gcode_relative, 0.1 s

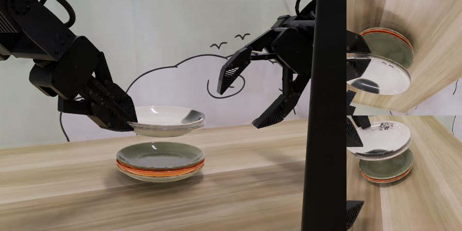R 159 -45 111, 17 64 -74, -19 -72 -67, 84. L 165 148 109, 31 -68 -67, 29 -60 74, 9. Camera -450 316 252, 91 -37 -21, -38 -93 0

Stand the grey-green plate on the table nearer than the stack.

T1 G91 G1 X0.0 Y0.0 Z0.0 A0.0 B0.0 C0.0 S83.2
T2 G91 G1 X-4.9 Y9.7 Z18.1 A0.0 B0.0 C0.0 S0.0
